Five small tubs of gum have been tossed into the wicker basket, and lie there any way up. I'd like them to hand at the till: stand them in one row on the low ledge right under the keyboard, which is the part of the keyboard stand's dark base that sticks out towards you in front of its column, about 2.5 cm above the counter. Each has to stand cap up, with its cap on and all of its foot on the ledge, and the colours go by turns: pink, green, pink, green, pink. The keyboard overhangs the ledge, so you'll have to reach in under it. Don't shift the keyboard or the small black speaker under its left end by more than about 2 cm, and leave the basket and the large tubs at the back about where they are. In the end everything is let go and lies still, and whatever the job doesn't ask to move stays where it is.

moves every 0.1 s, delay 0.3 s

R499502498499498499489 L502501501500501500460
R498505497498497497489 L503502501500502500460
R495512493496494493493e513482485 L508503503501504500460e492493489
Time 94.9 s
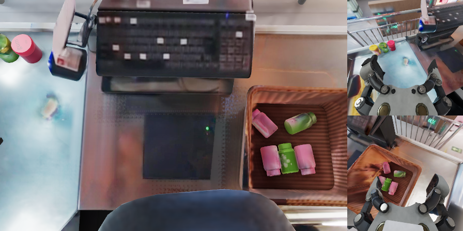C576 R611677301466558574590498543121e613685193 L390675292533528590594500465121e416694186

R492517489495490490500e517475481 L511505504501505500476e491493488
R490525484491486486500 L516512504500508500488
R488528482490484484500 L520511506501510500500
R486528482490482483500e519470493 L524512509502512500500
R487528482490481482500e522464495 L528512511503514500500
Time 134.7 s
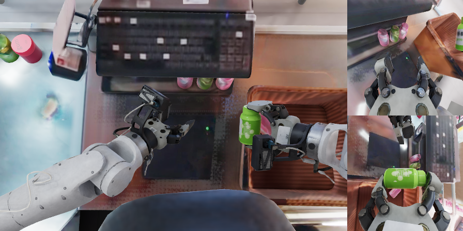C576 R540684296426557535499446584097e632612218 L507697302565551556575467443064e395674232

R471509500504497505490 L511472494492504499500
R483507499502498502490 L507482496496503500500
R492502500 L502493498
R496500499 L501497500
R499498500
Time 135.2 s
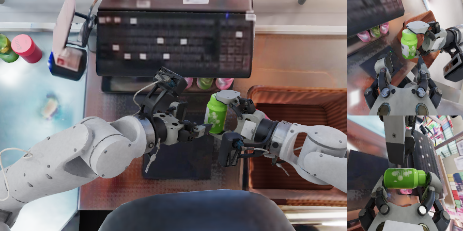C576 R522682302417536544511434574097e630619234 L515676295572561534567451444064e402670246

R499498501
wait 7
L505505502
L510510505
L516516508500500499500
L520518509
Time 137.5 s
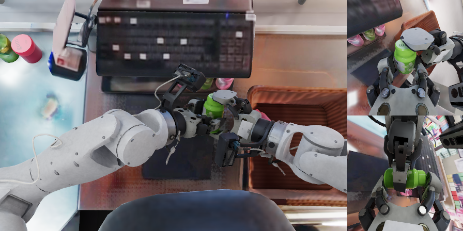C576 R520682303417535543510433574097e629619236 L525683299572561532567450445050e411673250

R504499499
R513496496499501500500 L498503501502500500490
R521493493 L496505502503499500490
R534489495496506501500 L490513505506497501490
R544488497493510502500 L486517507509496501490
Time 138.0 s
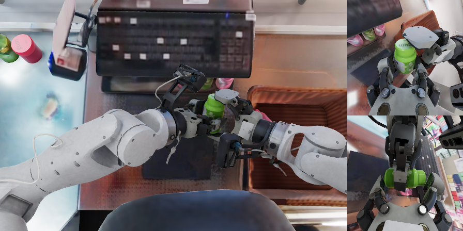C576 R521682301417535543510434574107e630623232 L525683299573561533567450445050e410673250

R549482503490515506500e487614418 L480526509511494501490
R564487507486519504500e480575434 L476531511514493501490
R562502511483522503464 L470538513516491502490
R552515512482521501464 L467541515517490503490
R541529509481520500475 L466542516518490503490
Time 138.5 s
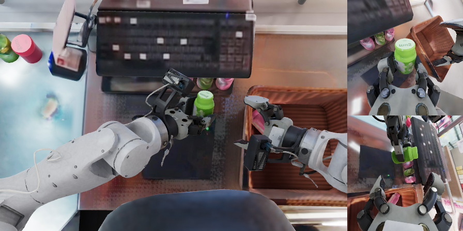C576 R540680298423544546517445582107e634653204 L518690304569554548571460442050e405675242

R534538508481520500493 L465542518518491502490e493512466
R524547503480519500500 L465542521517491502490e500514471
R518553500479518500500 L465541525516490502490
R514554497480516500500 L472536525514491502490
R513553497482515499500 L477534523512492502490
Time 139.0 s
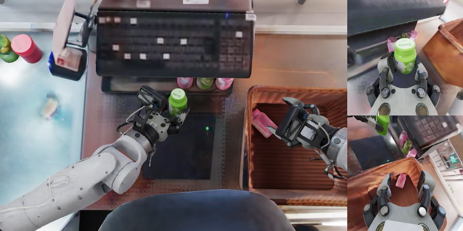C576 R564692303441559555551474582071e631658195 L502708315557533575582482445050e399680227

R510544498486511499500 L485527519510495502490
R507535498490508499500 L489523516507496501490
R505523499494505499500 L495514511504498500490
R502515498497501500500 L498510507502499501490
R501506500 L499503504
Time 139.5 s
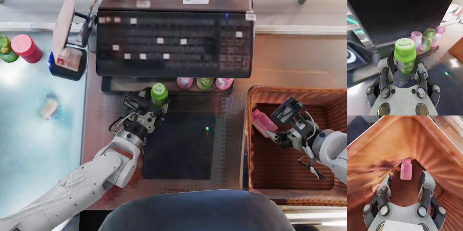C576 R570715302455574550571496570071e634652202 L491722326546515587589496454050e404686223

R501503500
hold
hold
hold
hold
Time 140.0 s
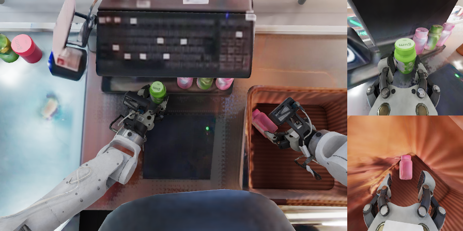C576 R572721302457576548574500567071e635649206 L489726330544512589590499456050e407688224

hold
R500507500 L503501507
R501513500 L506502514
R502523500 L509503521502500501490
R502529500 L511504526
R504530499499499497500 L510504523
R501525503 L508502518
R497518503 L505503510
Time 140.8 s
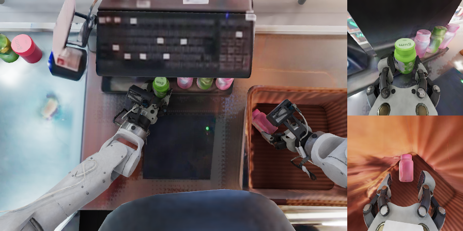C576 R571728302456576548574501567071e635647210 L492727336545511589589500455050e411689227

R498514501 L502503506
R499507501500500501463 L500503502
R499503500500500501463
R499500501500500500475
R499500500500500500482
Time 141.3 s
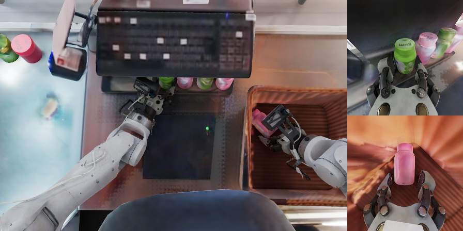C576 R572739302457577547574500568065e633655209 L495729342545510589589501455050e417690232

R499500500500500500482
R499500500500500500482
hold
R499495500 L500501500500500501514
R499491500 L499501500500500501506
R502476499
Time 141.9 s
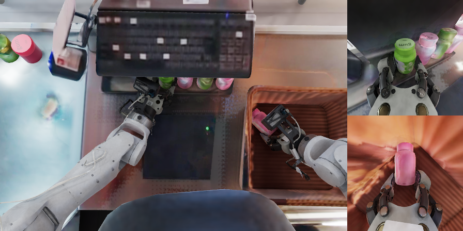C576 R572739302457577547574500568052e633655210 L495729342545510589589500455050e417690232

R504465498 L499499501
R508450497502498499490 L498499498
R512444493501496498490e483378533 L497499496
R519437493501497496490e476402502 L492497485500500499500
R516432500504499498490 L488495476
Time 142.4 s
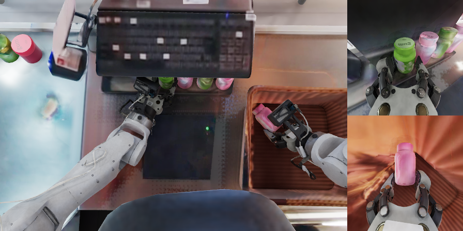C576 R571727303454574549575503566052e635638213 L495729342544511589589501455056e417689232

R494442500505498502490 L482488465497501494500
R479451500506498503490 L479480458494502490500
R456463498507496506490 L475472453491504484509
R441471499508496507490 L476466451489505480509
R431479497508495509490 L474461452489505478506e461473456
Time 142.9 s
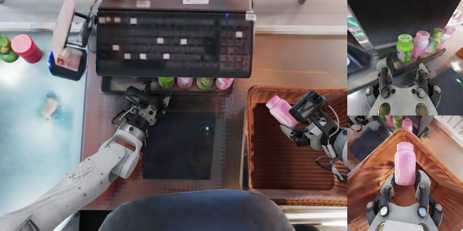C576 R573698300451572550573502569052e627600216 L490725331546511588589494454056e407687224

R428484495507494509490 L476460452488506477500e464467458
R427494493507494510490e520567527 L484463457488505476500
R427502492507494511490e506552546 L494465461488506477500
R429514490506496513490 L513470467487506477500
R427525489507494511490e462509589 L527473473488506477500
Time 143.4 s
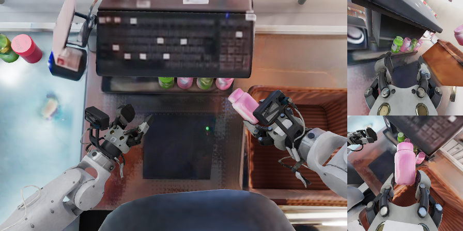C576 R543686301441558556568498574052e629606221 L478707307558508581573451452064e388675205

R428532484505492509490e456519587 L537478480490506479500
R432532482504492508490e455531575 L538484486491504483500
R454525484501495505490 L529488492494503488500e517521495
R475515490500497503490 L519491495497502493500e513515495
R489506496 L507496499499500497500
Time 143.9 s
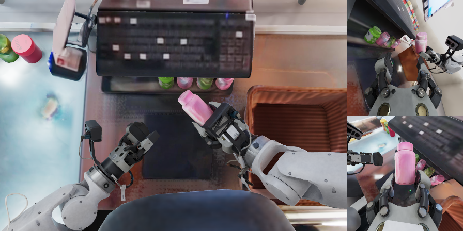C576 R513691301429538559563498577052e622619248 L488694293567500574542418461064e385671199

R496502499 L502498499
hold
hold
hold
hold
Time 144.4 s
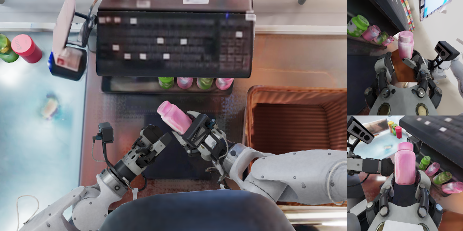C576 R503696298425535557561500580052e614626260 L495691291569497572533413464064e390678198

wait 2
L505498506
L510497512500501501500
L517496518
L520497521
L518498518
L514498514
L508499507501500500469
L504499502501500500469
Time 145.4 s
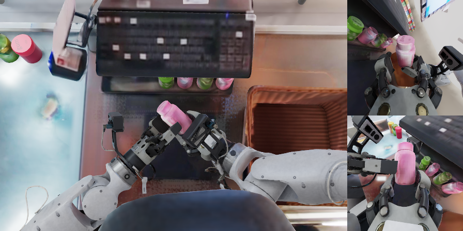C576 R503696298425534557561500580052e614626260 L502690298569497572534413464064e395683203

L502500501500500500480
L502500500500500500482
L502500499500501500482
L502500499500501500482
hold
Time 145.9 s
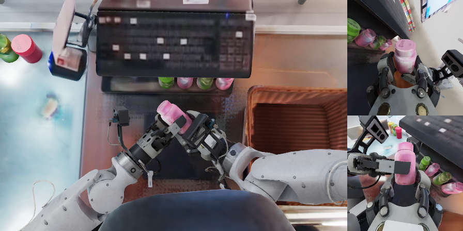C576 R503696298425534557561500580052e614626260 L504690301569497572534413464051e398685206

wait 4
R500500499500500500514
R500500499500500500511
R501499498500500500508
R504499498
R513496495500500499500 L498500503501499502490
R520494492500499498500 L497501504502498504490
R534489491499497496500 L493504507505497509490
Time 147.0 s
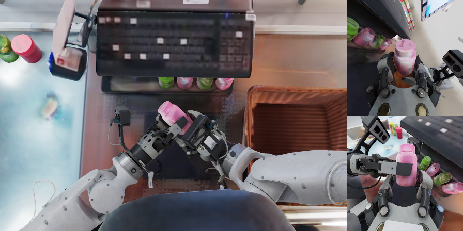C576 R503696297425534557560500580062e614626260 L505690300570497572534413463051e399685206

R546486491498495493500 L490507509508497512490
R559481499497493490500 L486511514510495517490
R565477504497490489500 L483516517511494522490
R570473509497487487500e510465431 L478519519513494523490
R579472508496482483500e493446449 L474524521514494523490
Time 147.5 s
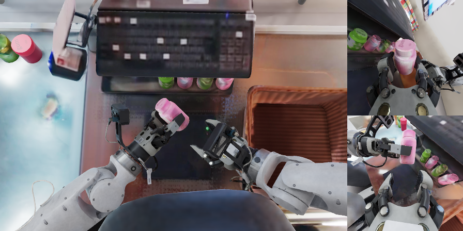C576 R517694289423544547551499586062e626618241 L502692304567501575548423458051e397684207

R589471511496481479500e485443461 L468533523513493524490
R590470517497485479500e483455474 L464538525513493524490e500500502
R569476517499490484500 L464543528512494523490e506505504
R549485511499492488500 L465545531511493521490
R531491506499495492500 L473538529509494517490
